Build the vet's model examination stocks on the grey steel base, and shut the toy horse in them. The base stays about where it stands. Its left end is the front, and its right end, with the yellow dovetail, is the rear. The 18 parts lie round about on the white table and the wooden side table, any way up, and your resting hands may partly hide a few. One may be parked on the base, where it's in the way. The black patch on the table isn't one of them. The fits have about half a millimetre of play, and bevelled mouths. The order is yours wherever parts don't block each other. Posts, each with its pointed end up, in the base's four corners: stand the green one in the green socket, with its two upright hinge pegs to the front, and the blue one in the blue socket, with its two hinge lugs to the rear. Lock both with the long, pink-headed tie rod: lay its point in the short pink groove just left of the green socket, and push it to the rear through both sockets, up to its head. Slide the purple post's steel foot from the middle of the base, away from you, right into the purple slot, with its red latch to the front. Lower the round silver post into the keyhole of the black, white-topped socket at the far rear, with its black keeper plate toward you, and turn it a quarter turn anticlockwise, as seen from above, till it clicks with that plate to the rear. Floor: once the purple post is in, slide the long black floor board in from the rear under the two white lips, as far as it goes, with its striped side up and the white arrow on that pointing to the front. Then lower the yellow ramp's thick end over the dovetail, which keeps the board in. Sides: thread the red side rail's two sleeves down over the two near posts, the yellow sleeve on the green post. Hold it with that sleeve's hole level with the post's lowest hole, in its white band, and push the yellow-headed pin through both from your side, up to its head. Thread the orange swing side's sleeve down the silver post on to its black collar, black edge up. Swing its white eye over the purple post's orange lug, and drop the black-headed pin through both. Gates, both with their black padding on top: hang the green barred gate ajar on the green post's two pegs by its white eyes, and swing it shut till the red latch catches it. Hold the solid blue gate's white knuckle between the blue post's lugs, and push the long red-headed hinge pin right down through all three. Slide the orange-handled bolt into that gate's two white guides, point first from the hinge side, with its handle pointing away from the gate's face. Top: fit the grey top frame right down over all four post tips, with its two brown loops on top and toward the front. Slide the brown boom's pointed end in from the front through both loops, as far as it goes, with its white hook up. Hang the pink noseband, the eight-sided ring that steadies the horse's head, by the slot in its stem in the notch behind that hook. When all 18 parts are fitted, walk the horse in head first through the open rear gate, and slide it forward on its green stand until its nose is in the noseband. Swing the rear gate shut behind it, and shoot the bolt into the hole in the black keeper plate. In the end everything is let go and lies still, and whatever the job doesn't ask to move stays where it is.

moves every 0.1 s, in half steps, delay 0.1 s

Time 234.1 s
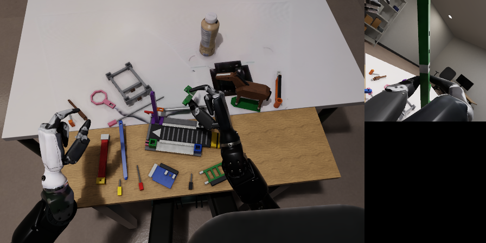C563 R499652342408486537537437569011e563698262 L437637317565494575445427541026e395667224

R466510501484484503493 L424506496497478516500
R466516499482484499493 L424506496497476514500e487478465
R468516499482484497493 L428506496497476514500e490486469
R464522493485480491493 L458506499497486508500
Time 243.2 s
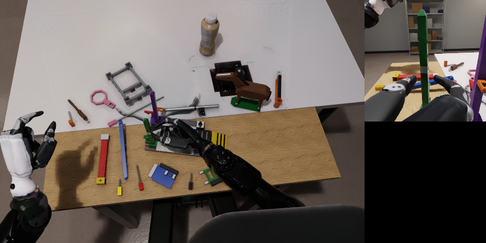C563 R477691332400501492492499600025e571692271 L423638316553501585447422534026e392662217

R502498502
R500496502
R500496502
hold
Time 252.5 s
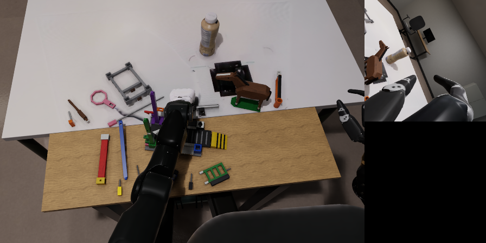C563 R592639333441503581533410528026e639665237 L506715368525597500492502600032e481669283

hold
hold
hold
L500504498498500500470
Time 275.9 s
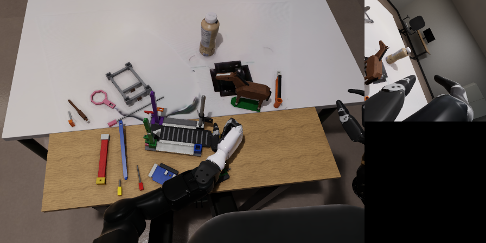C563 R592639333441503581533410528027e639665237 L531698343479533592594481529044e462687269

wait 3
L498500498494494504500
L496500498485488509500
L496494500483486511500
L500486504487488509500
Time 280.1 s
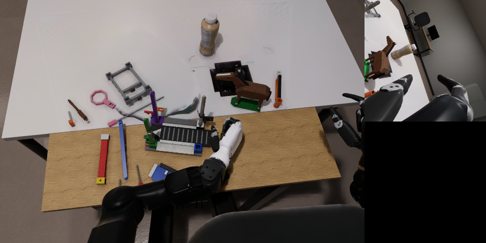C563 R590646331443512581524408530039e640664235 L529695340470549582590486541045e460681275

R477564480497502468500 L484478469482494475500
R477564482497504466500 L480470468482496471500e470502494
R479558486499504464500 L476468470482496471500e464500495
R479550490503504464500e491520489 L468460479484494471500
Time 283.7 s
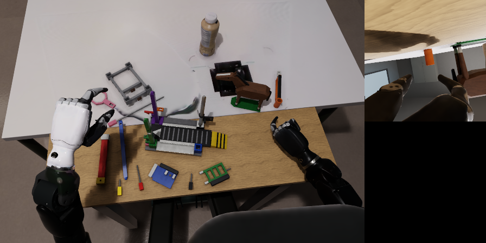C563 R584707354518529594403490521039e618685250 L453633324559534573479419555045e433693248

R503526566500496476500 L429502484510490479500
R503524564500496478500e465494563 L431506487508490481500
R497506542501496490500 L431512487510490481500
R492496519 L431514487512490479500
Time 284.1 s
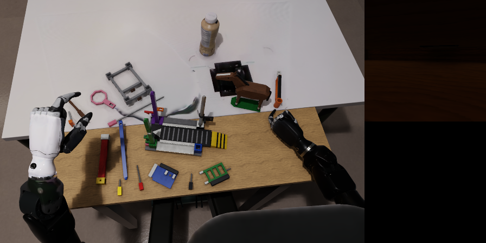C563 R585712364519527594402504519039e614684258 L440632321558520579466418547045e433695242

R494496506 L435520487508490481500
L460516493503494488500
L471512492505496490500
L471510490507496490500
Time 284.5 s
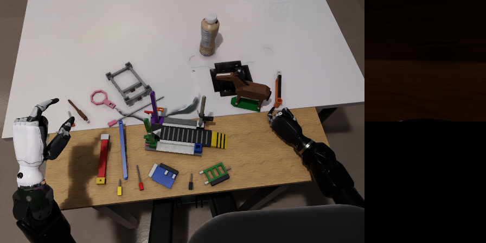C563 R584711364519527595402503518039e613684260 L430635319556510582455420541045e435698237

L469514492505494490500
L475512492505496492500
L481510492504496494500
L482510495502496494500
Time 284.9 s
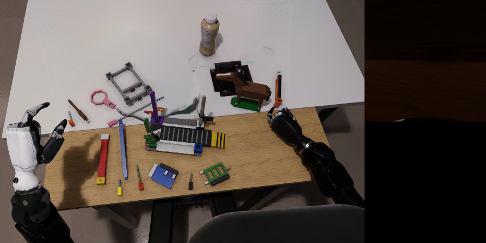C563 R584711364518527595402503518039e613684260 L426636318555506584451421537045e436699235

Re492508497 L484508495502498494500
Re492508495 L484506495502498494500e493502485
L482506495502496494500e493502483
R500504498 L486510497
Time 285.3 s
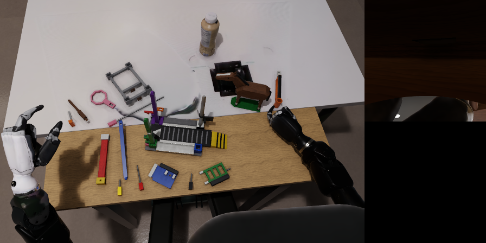C563 R584711365518526595402503518039e612685260 L424637317553502584447422535045e436699234

L492508499
L496504500
hold
hold
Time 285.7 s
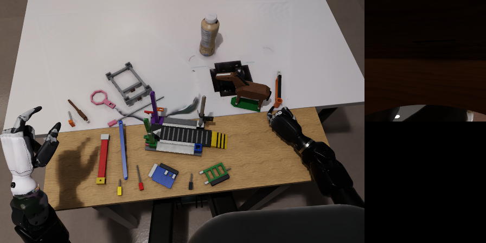C563 R584711365518526595402503518039e612685260 L423638317553502585447423535045e436699233

hold
hold
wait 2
R499506516
R496512532
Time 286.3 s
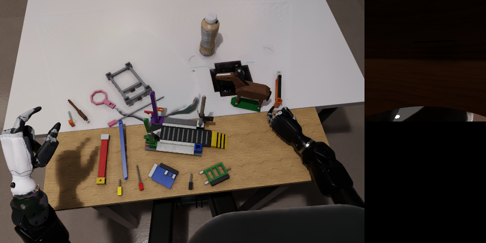C563 R585713365518528594402504518039e611685261 L423638317553501585446423535045e436699233

R495506540
R495498540
R496496530
R496494524
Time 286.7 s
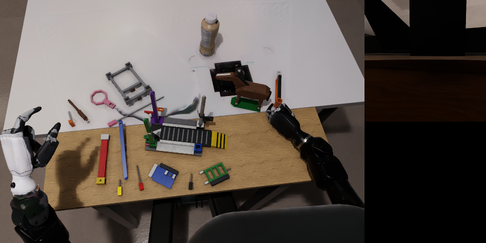C563 R585715371519528594402503519039e607684267 L423638317553501585446423535045e436699233

R495492514502498500463
R495492508502498500463
R498494504502500500485
R498494504502500500485
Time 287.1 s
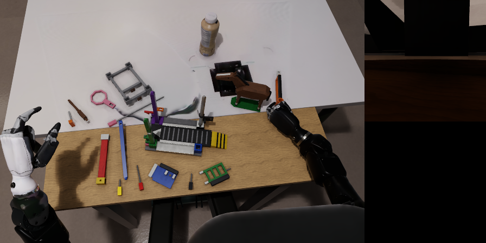C563 R585715372518528594402503518019e606683268 L423638317553501585446423535045e436699233

R498494504502500500485
R500474504
R500454502
R502444500
R510444499
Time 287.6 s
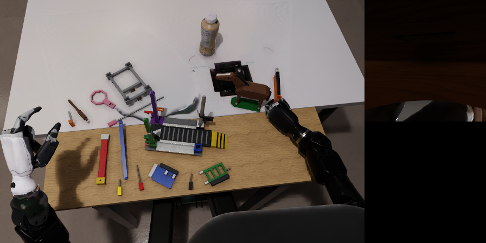C563 R582707373517527595401503517019e608682268 L423638317553501585446423535045e436699233

R510468499
R508486499
R506500498
R506500500
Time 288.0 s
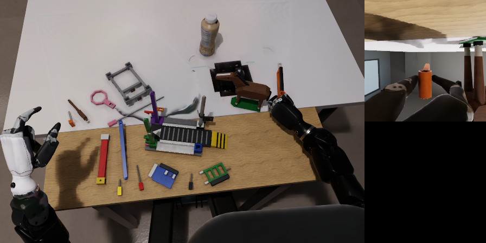C563 R583704373517526595401503517019e611681267 L423638317553501585446423535045e436699233

R506500500
R504500500
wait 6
R506458494502498500490
R513416487504496502490
R499390484510490501490
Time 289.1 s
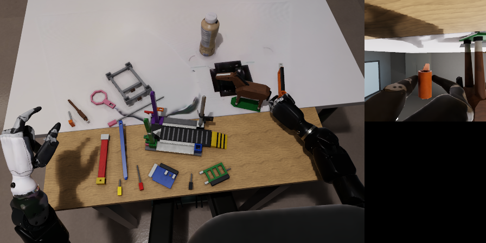C563 R584698372516527595401501516019e614679266 L423638317553501585446423535045e436699233

R481390482510486497490
R455404482508482495490
R439408483511478493490
R423412486513476493490e518454527
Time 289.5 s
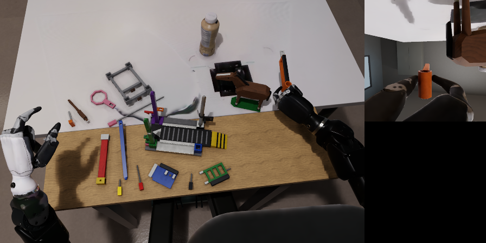C563 R575678368504522598400503503019e620672267 L423638317553501585446423535045e436699233

R413420487513474493490e513450535
R419434490513476493490
R426442492512480495490
R431454491510480495490
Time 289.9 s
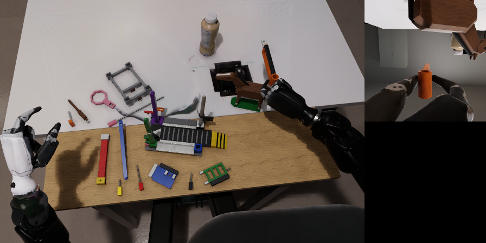C563 R562668366492516598401506491019e621666272 L423638317553501585446423535045e436699233

R429458486510480495490e496464532
R425458484510478495490e495460534
R431456485511480493490
R435452483513480493490
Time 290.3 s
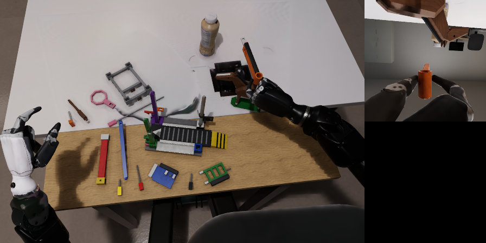C563 R550662363480512597403511479019e620662277 L423638317553501585446423535045e436699233

R430458476511478493490
R430464474509478493490e490460531
R428464468511476491490e492454531
R431460462513476489490
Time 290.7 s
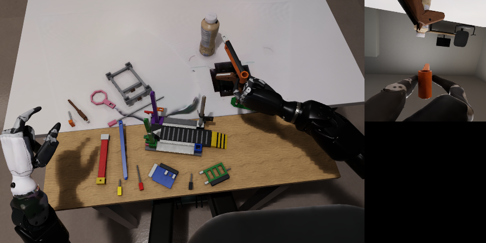C563 R535655357466508594408518465019e617656282 L423638317553501585446423535045e436699233

R439458465511478491490
R439468457509476489490
R440472451509474487490e492452525
R444476451509476489490e494448524
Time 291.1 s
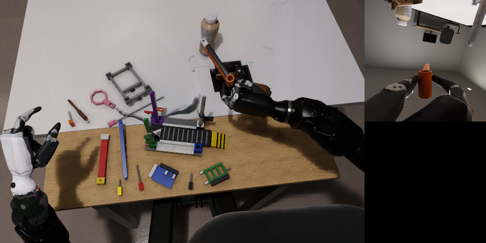C563 R524651349452508588416526452019e616649286 L423638317553501585446423535045e436699233

R450476450509476489490
R454478444509474487490
R460486447507476487490
R462494445507480487490e495452514
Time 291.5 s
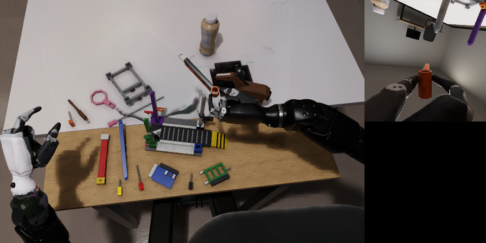C563 R517648340441508581425533442019e615643289 L423638317553501585446423535045e436699233

R462502441507480487490e495448516
R464498441507480487490
R477492464505486492490
R482498471502490494490
